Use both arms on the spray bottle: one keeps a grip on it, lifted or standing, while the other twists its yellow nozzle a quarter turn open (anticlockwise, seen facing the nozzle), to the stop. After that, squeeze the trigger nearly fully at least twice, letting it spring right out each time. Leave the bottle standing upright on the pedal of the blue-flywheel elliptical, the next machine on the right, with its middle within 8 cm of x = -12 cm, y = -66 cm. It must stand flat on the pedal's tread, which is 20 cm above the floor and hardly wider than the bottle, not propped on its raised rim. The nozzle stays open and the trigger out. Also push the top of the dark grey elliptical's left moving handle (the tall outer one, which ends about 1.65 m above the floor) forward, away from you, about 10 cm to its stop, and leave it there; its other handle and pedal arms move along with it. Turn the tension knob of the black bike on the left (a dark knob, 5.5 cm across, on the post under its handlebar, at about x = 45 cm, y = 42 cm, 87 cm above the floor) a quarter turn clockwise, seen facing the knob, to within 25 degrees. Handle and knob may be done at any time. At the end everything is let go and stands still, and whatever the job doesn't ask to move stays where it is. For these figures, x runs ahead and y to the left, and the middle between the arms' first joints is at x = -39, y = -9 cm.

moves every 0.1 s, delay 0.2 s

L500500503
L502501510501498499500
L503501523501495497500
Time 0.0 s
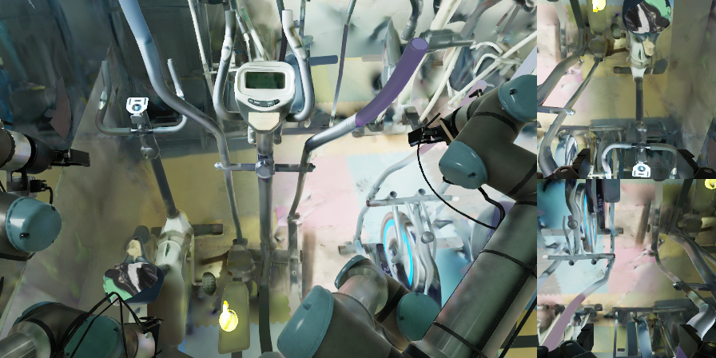C556 R596656385497588547400499496087 L374654368500587549400503494088

L505503538503491496500
L507505554504486494500
L509508570505483492500
L510513585506479490500
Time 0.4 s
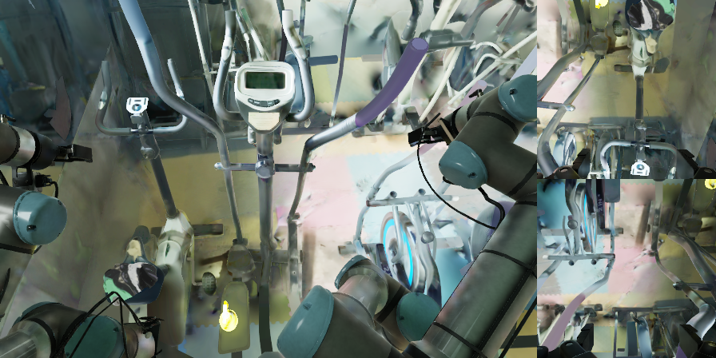C556 R596656385497588547400499496087 L374655375499586550401506489088

L511520598507476488500
L510529608508473486500
L509538616509470484500
L507549622510468482500
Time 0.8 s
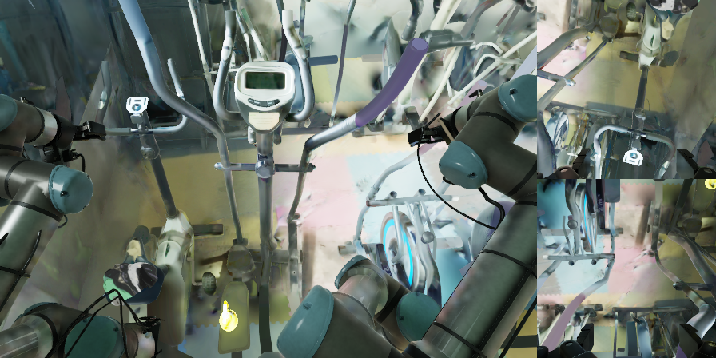C556 R596656385497588547400499496087 L377658396497584554405515472088

L505541594508475486500
L503550596509474485500
L500561597509473484500
L497576604511470481500
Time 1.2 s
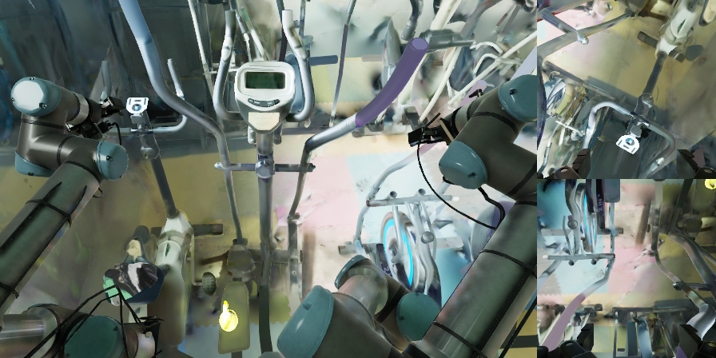C556 R596656385497588547400499496087 L378667419494580559416528454088

L497563582509475485500
L494574582510474483500
L491585580511472481500
L487600581512470479500
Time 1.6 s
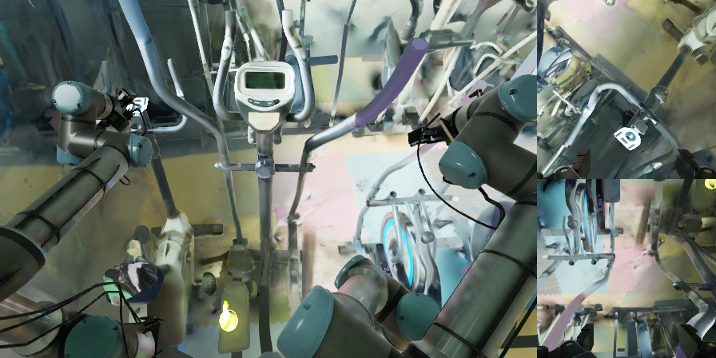C556 R596656385497588547400499496087 L377685444491576564435544439088

L489583562510476483500
L486592558511475481500
L483599551512474480500
L479612547513472478500
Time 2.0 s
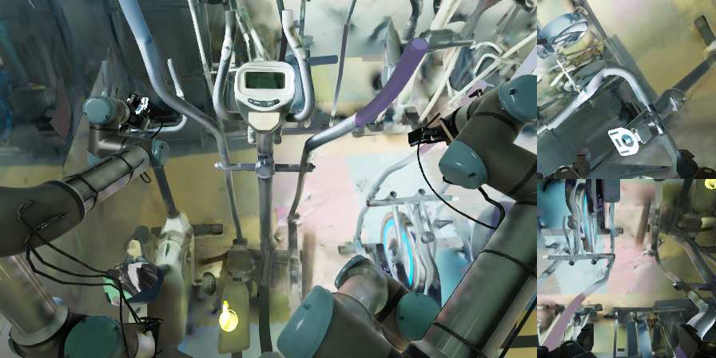C556 R596656385497588547400499496087 L374703460487572568455557432088

L476621539514471477500
L480595527511478482500
L479595518511478482500
L478594510511479482500
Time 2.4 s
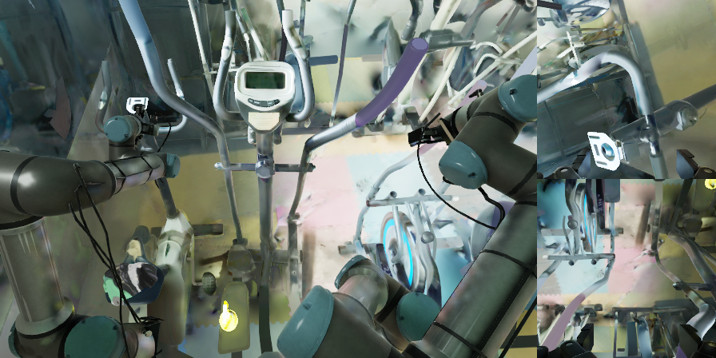C556 R596656385497588547400499496087 L369732473483566573485572432088

L476598504512479481500
L475599498512479481500
L475593493511480482500
L477584489510482484500
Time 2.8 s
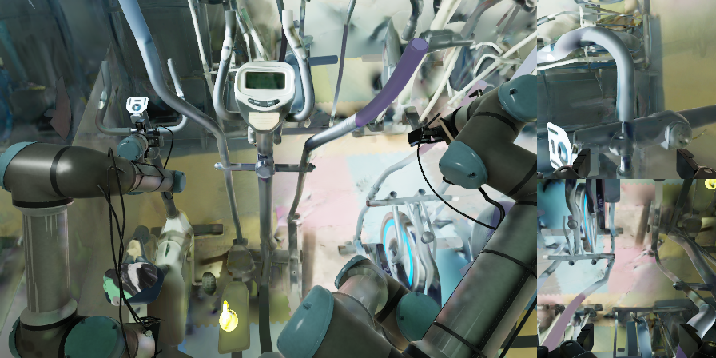C556 R596656385497588547400499496087 L364755475480562576507578438088

L480571487509485486500
L484557487507488489500
L488541489505492492500
L492526493504495495500
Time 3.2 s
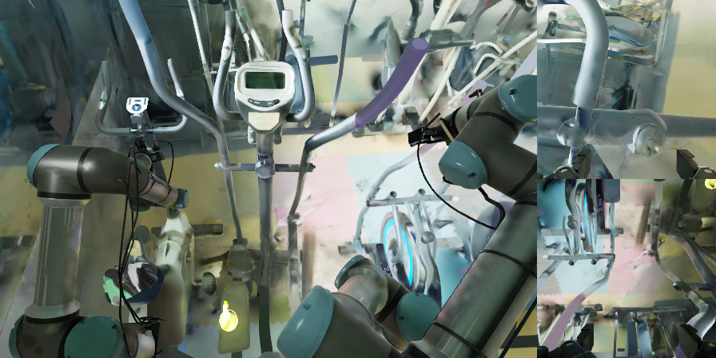C556 R596656385497588547400499496087 L359772473477558578524581446088

L495515496502497497500
L497508498
L498504499
L499502500
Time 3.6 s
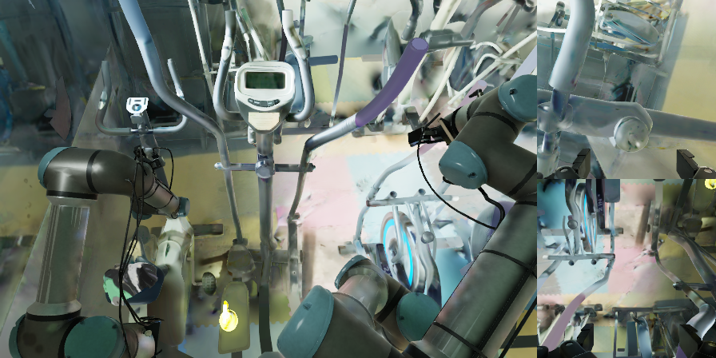C556 R596656385497588547400499496087 L357780471475557579531581451088

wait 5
R500503502
R501512508499500501500
R502527517497500502500
R502546528494500504500
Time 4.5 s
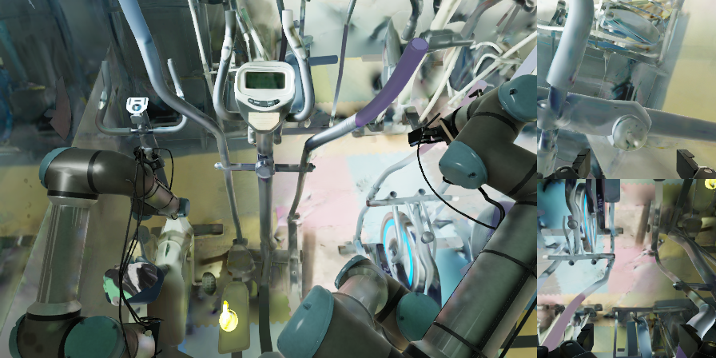C556 R596656385497588547400499496087 L357781471475557579532581451088

R499567537492500505500
R492588545490500506500
R482609548488500506500
R470628547486500506500
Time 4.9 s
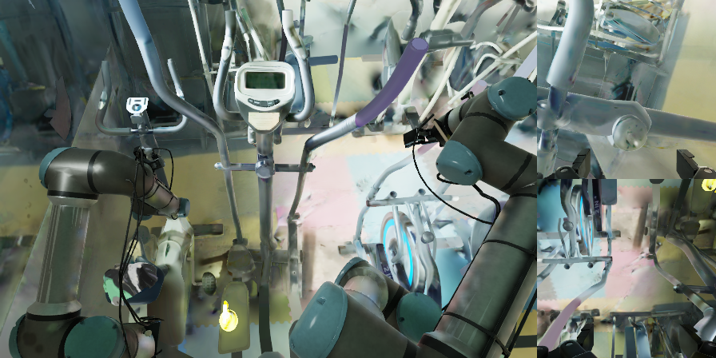C556 R596665390495590543400497496087 L357781471475557579532581451088

R472603535489500504500
R461614528488500503500
R450624519487500502500
R457601512489500501500
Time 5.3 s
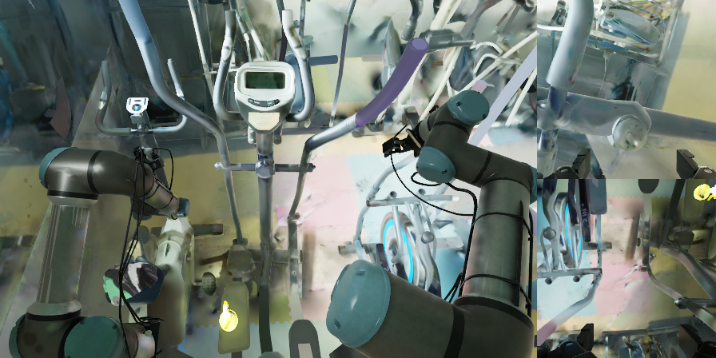C556 R591692402491594534400492496087 L357781471475557579532581451088

R446614502488500501500
R437623489487500500500
R448599487489500499500
R440608474488500498500
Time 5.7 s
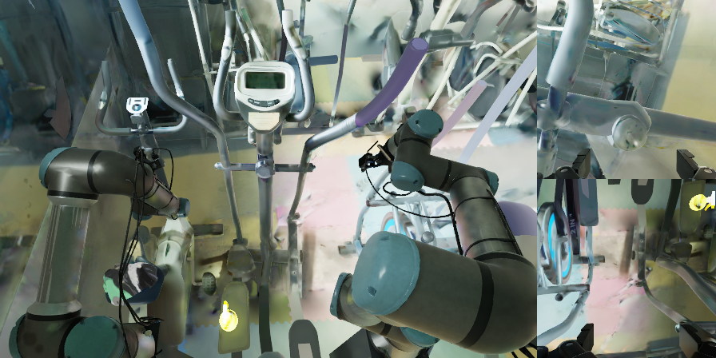C556 R578722405490597523401490497087 L357781471475557579532581451088

R436611460488500497500
R449588465491500497500
R447591452490500496500
R448588442490500495500
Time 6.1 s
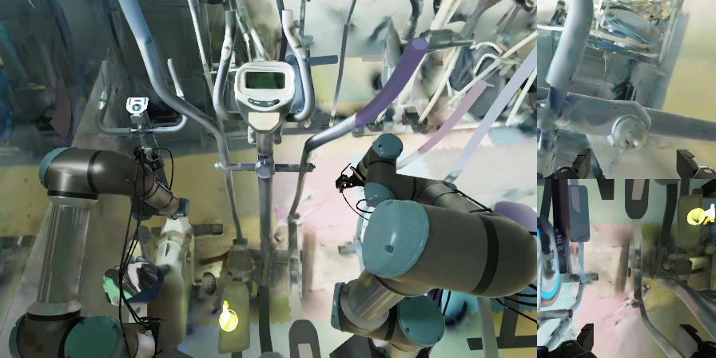C556 R564748398491599513400492498087 L357781471475557578532581451088

R449587433490499495500
R453581428491499494500
R461570430492499494500
R471555438494499495500
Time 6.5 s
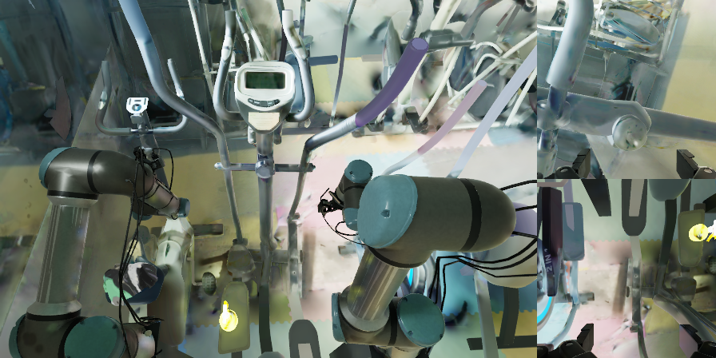C556 R552769385495600505400495498087 L357781471475557579532581451088

R480539453496500496500
R488524469497500497500
R494514482
R497507490
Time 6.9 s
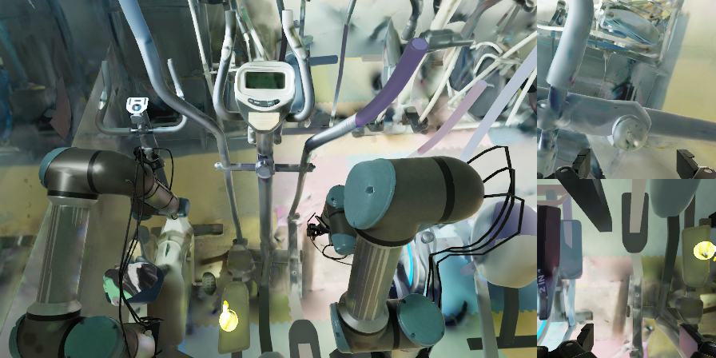C556 R545782371499600501400499498087 L357781471475557579532581451088

R499503495
R500502497
hold
hold
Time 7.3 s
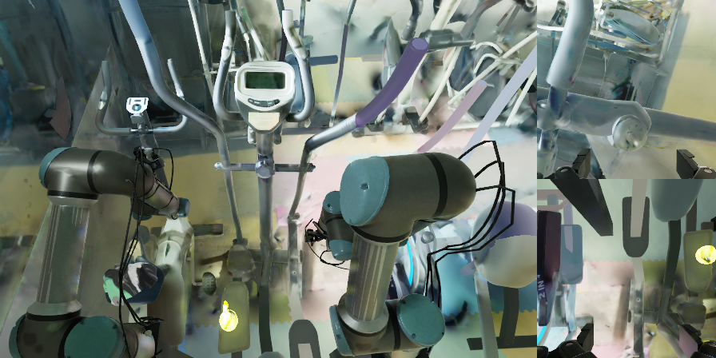C556 R545783368500600500400500498087 L357781471475557579532581451088

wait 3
R497501504
R489506511
R475514523
R457526535
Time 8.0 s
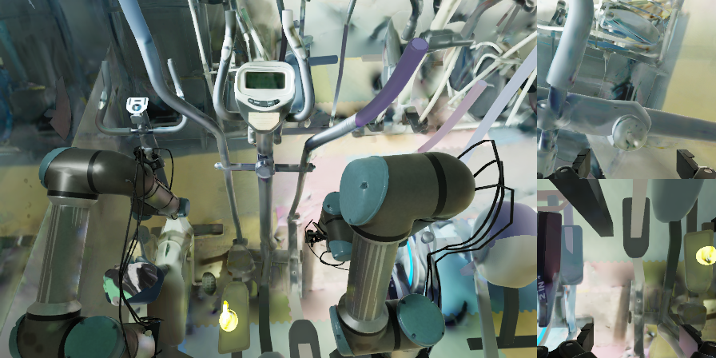C556 R544784368501600500400501498087 L357781471475557579532581451088

R436540545
R413556549
R390573547
R408562534
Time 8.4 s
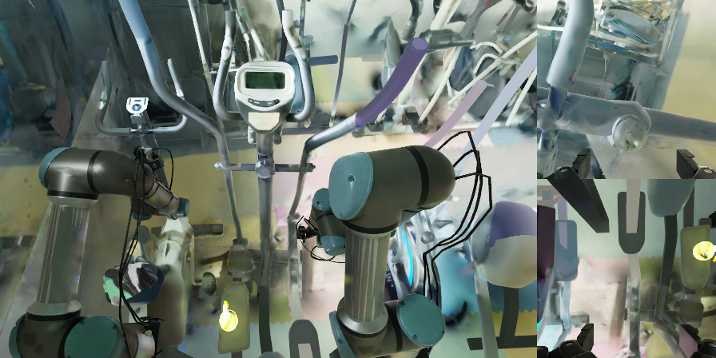C556 R535789375501600500400501498087 L357781471475557579532581451088

R393576524
R379591509
R401575503
R386592488
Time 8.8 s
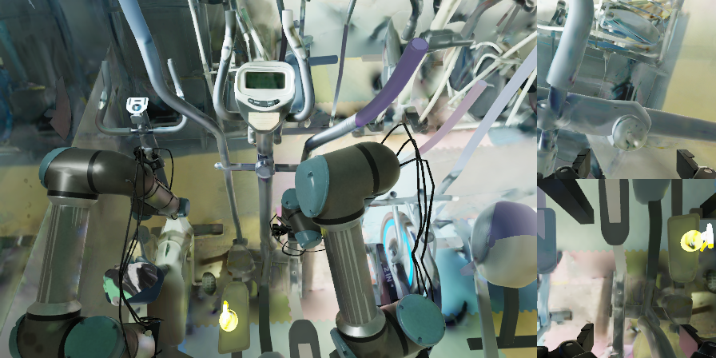C556 R508808385501600500400501498087 L357781471475557579532581451088

R416570486
R400588470
R425568473
R410588455
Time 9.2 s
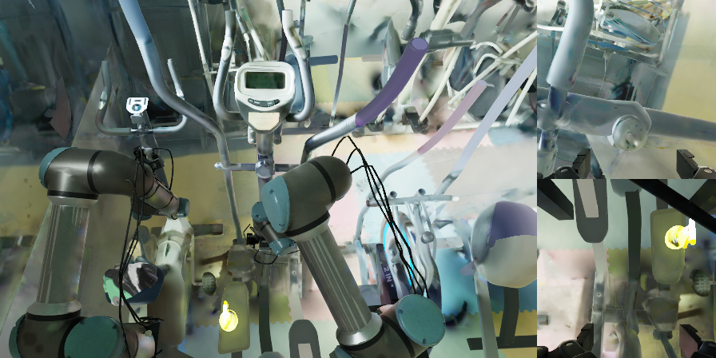C556 R484827382501600500400501498087 L357781471475557579532581451088

R433568462
R421588443
R441567454
R434584435500501500500
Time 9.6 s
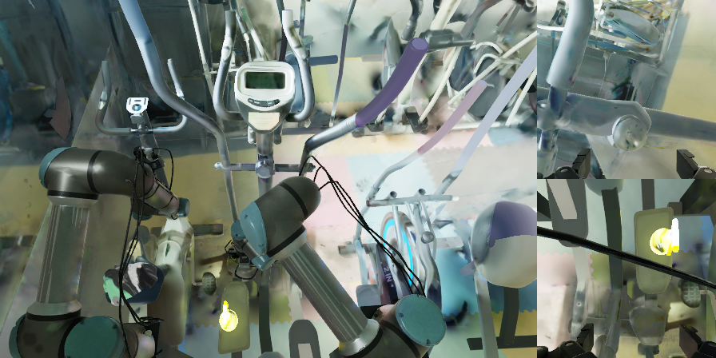C556 R465846372501600500400501498087 L357781471475557579532581451088

R434594420
R448577433
R452582424
R461578424
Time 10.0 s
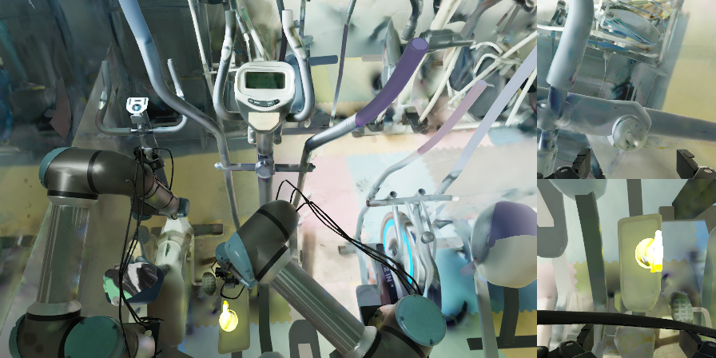C556 R449866356501600500400501498087 L357781471475557579532581451088

R468572428
R476558440
R485539459
R491523475
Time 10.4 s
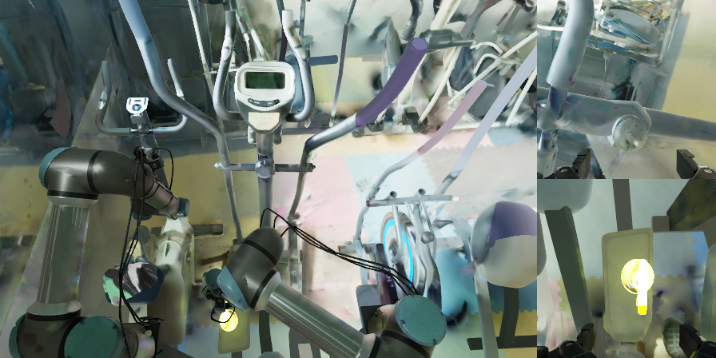C556 R441884339501600500400501499087 L357781471475557579532581451088

R495512487
R497505494
R499502498
hold
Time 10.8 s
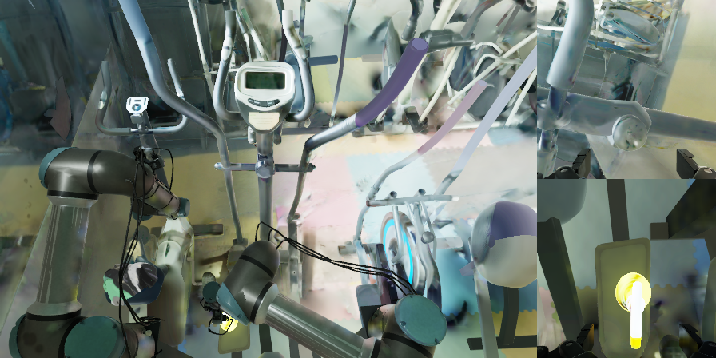C556 R439890332501600500400501499087 L357781471475557579532581451088

R500498502
R501498503
R501498503
R501498503
R500498502
R499497501
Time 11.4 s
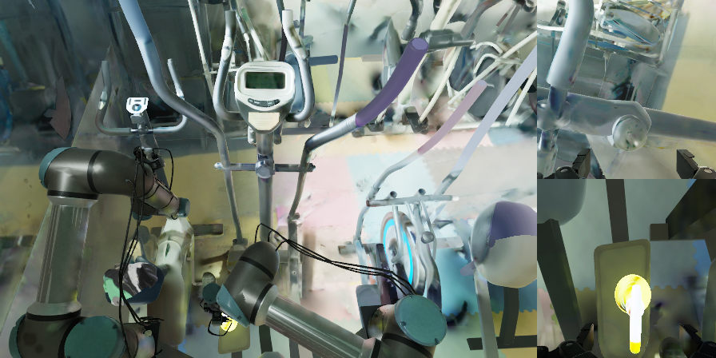C556 R439891332501600500400501499087 L357781471475557579532581451088

R498498501
hold
hold
hold
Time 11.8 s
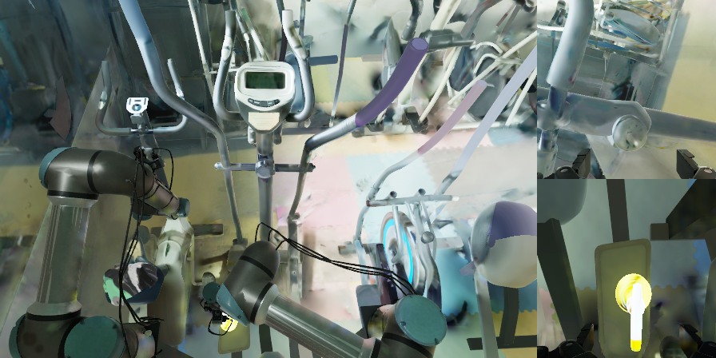C556 R439890333501600500400501499087 L357781471475557579532581451088

hold
R499506500 L499502503500500500485
R498512500500501501500 L497505506500500500485
R499514499 L497505507500500500485
R501520498 L496508509
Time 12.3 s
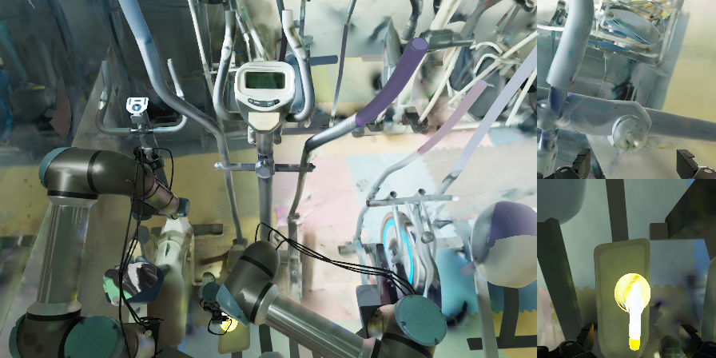C556 R438890333500600500400500499087 L357780471475556579532581452088

R501522498500502500500 L496509510500500500492
R501520498 L496508509
R501521498500502499494 L496509510
R501522498500502499494 L496510511
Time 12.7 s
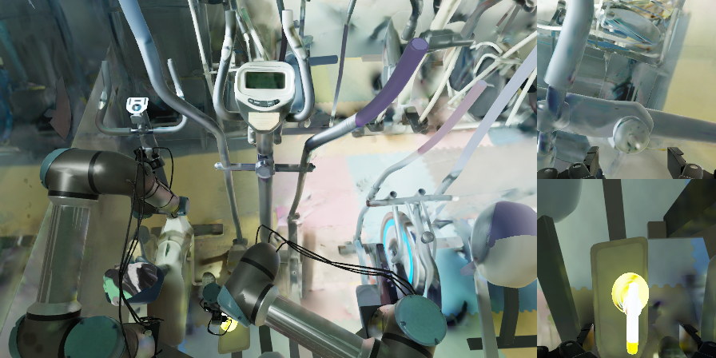C556 R437894333500600500400500500087 L356782474475556579532582452073

R501520498500501499494 L496509509
R501521498500501499490 L496510510
R501523498 L496510511
R502520498 L497509509
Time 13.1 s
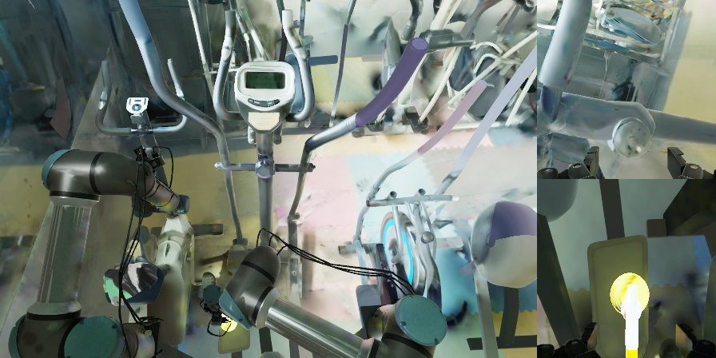C556 R437898333500600500400500501081 L355784476475556579532582452073

R502522498499501500495 L496509510
R502523498 L496510511
R503520498 L496509510
R503521499499501499495 L496509510
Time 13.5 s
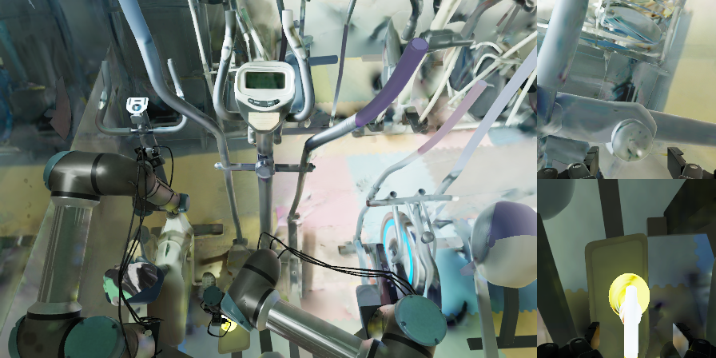C556 R436903333500600500400500502077 L354786478475556579532582452073

R503521499 L496509510
R503520499 L497509509
R503519499500501499492 L497509509
R503519499500501500495 L497508509
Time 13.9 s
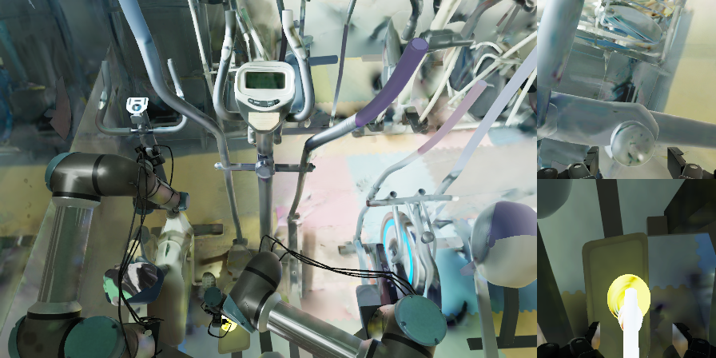C556 R436907333500600500400500502074 L353787481475556579532582452073

R503518498 L497508508
R503517498 L497508507
R503516498500500500495 L497507507
R503514498 L498507506
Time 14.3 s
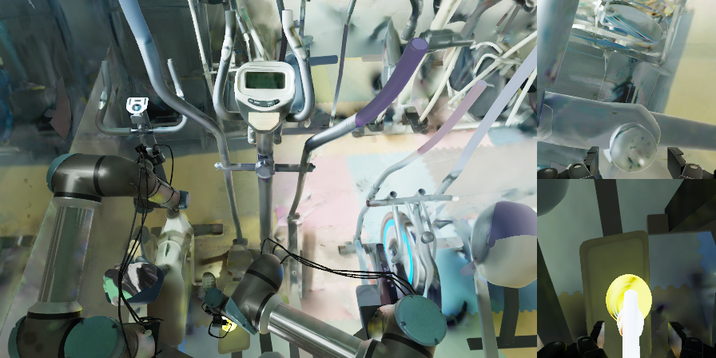C556 R436911333500600500400500503068 L353789483475556579532582452073

R504513498 L498506506
R504512498 L498506505
R504512498 L498506505
R504511498 L498505504
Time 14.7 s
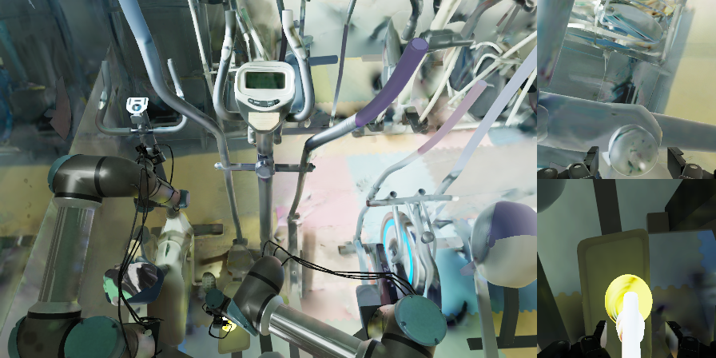C556 R436914333499600500400499503063 L352790485475556579532582452073

R503510498 L498505503
R503509498 L499504502
R503508498 L499503501
R503508498 L499503500
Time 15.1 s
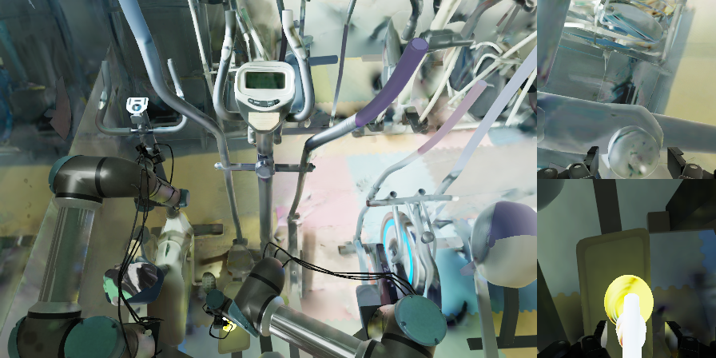C556 R436916333499600500400499503063 L352791486475556579532582452073

R504507498 L499502500
R504507498
R504507498
R503507498
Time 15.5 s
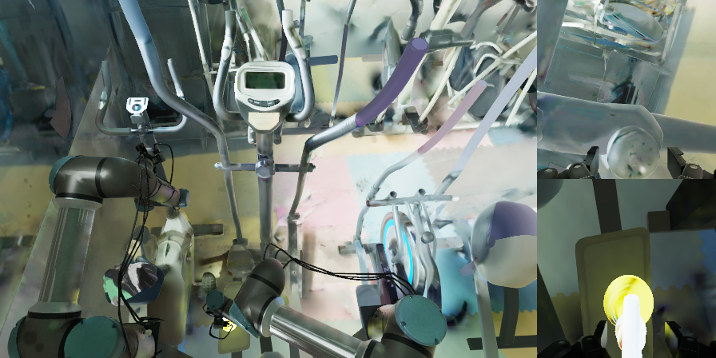C556 R436917333499600500400499503063 L352791486475556579532582452073

R503507498
R503507498
R503507498
R504507498
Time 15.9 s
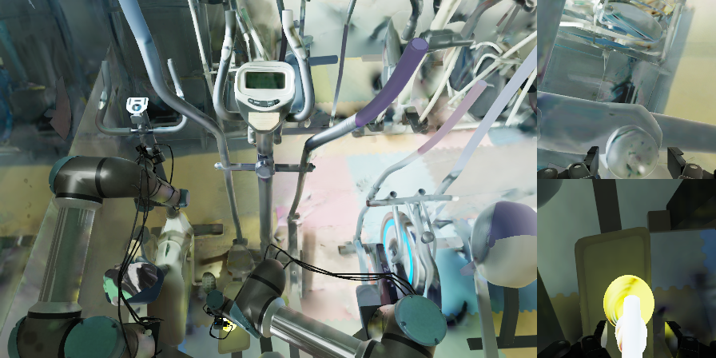C556 R436918333499600500400499503063 L351791486475557579532581452073

R504507498
R504507498
R504506498
R503505498
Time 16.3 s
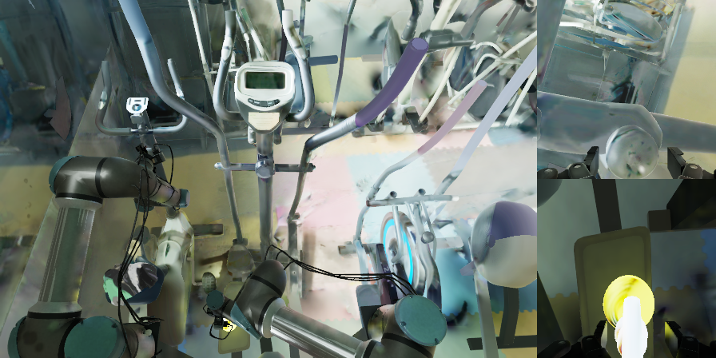C556 R436919333499600500400499503063 L351791486475557579532581452073

R503504498
R503503498
R503503498
R503502499
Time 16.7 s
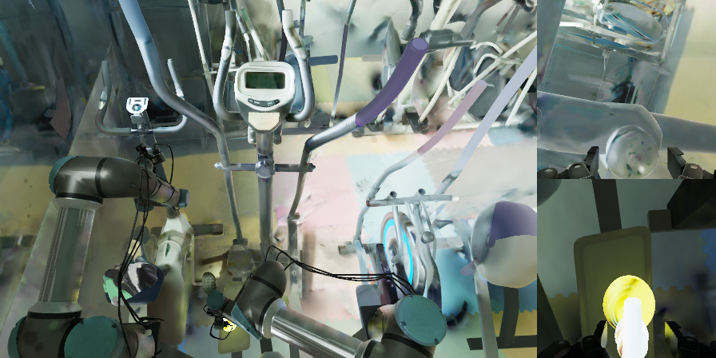C556 R436920333500600500400500503063 L351791486475557579532581452073

R502501499
hold
hold
hold
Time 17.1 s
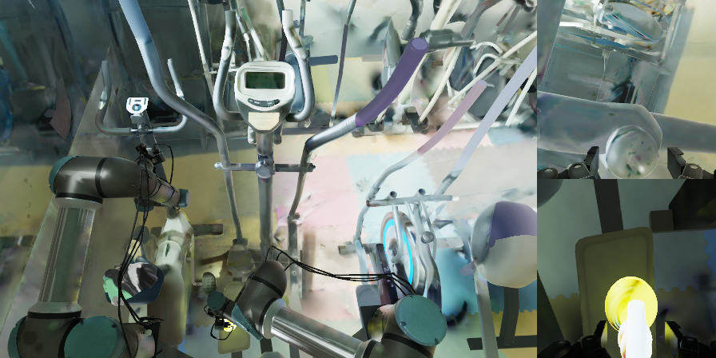C556 R437920333500600500400500503063 L351792486475557579532581451073

R500500500500500500460 L501502500
R499500501500500500460 L502505499
R499499501500500500460 L503507498
L504510496
R499499501500500500460 L504511495
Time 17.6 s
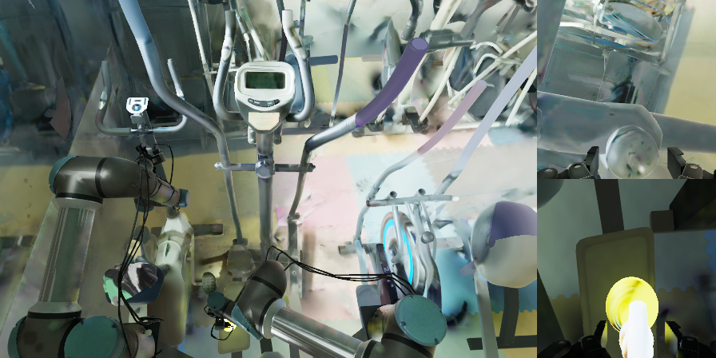C556 R437920332500600500400500503055 L352792486475556579532581452073

R499499501500500500466 L503509496
R499499501500500500467 L501507496498505507500
R499499501500500500467 L499506497496509513500
L498506497494514519500
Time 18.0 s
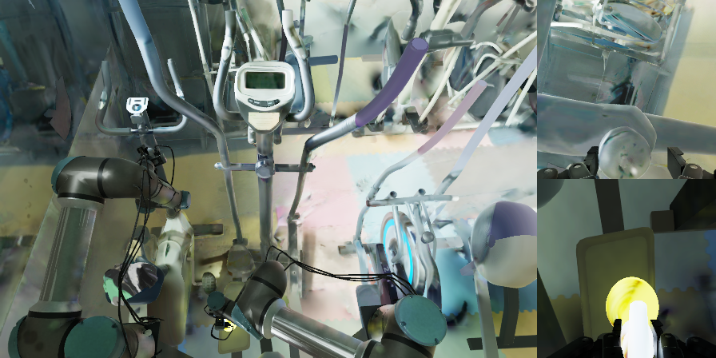C556 R437920332500600500400500503032 L352793485475556579532582452073

L497505497492516523500
L497505497492518525500
L496505497491518526500
L496504497491519526500
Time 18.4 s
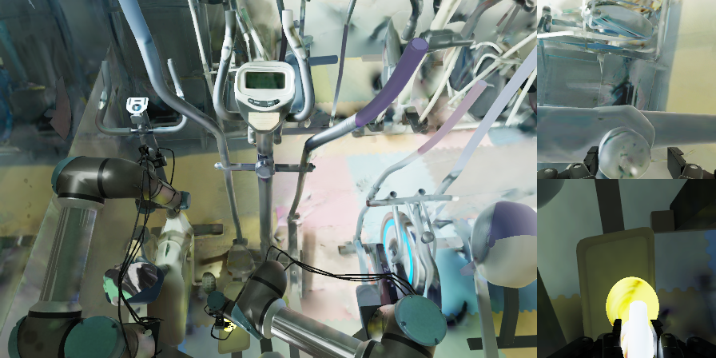C556 R437920332500600500400500503032 L352793485475556579512583446073

L495504497491519527500
L495504497491519527500
L495503497491519527500
L495503498492519527500
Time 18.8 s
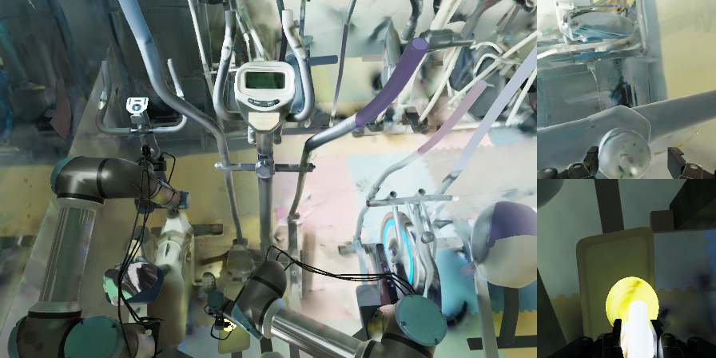C556 R437920333500600500400500503032 L351793485475556579485579440073

L494502498492519527500
L494502498492518527500
L494502499492518527500
L495502499493514520500
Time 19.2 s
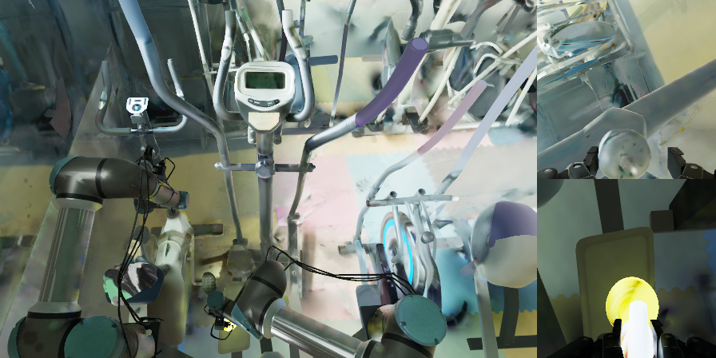C556 R437920333500600500400500503032 L351793485476556579459568440073

L495502499493514520500
L495501499493514521500
L495501499492515523500
L494501500492517525500
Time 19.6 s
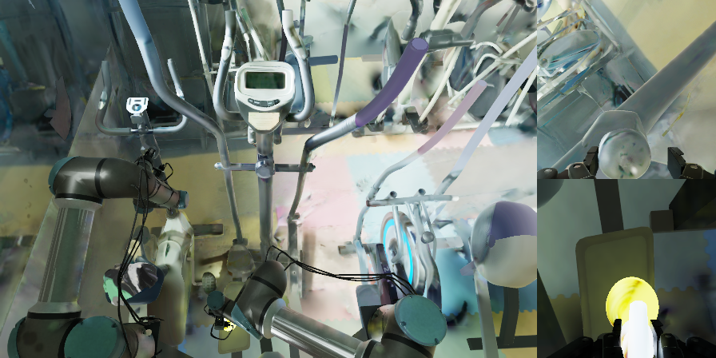C556 R437920333500600500400500503032 L350793485476556579440556443073

L494500500492518526500
L494500500492518527500
L495500500492518527500
L495499501492518527500
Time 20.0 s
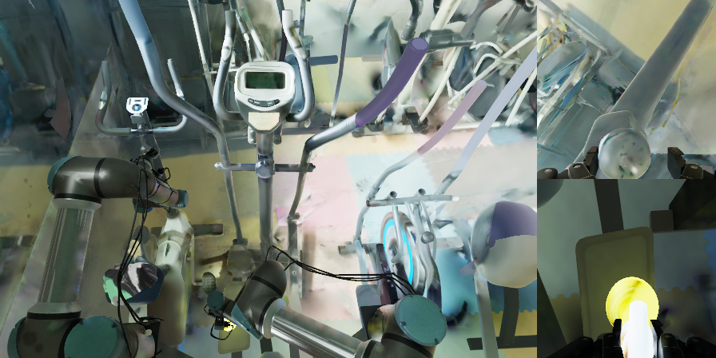C556 R437920333500600500400500503032 L350792485476556579422538450073

L495500500494514520500
L495500500495509514500
L495501500497505508500
L496501499498502504500
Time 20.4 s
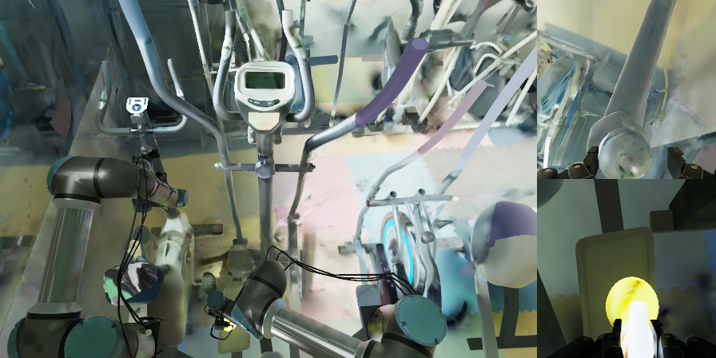C556 R437920333500600500400500503032 L350792485476556579410518460073

L496501499
L496501499
L496501499
L496501499
